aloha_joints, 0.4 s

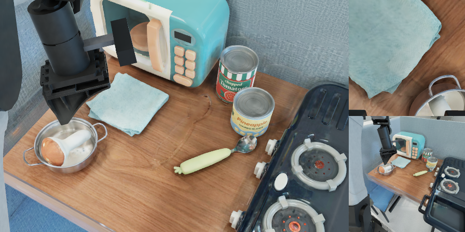R joints 27 126 96 -70 9 76, 318 182 36, -7 -21 -98, -74 -65 19, 23. Camera 44 -185 588, 52 29 -80, 49 -87 0
[0.475, 2.191, 1.675, -1.215, 0.152, 1.331, 0.31]

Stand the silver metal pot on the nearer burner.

[0.468, 2.207, 1.640, -1.179, 0.151, 1.342, 0.31]
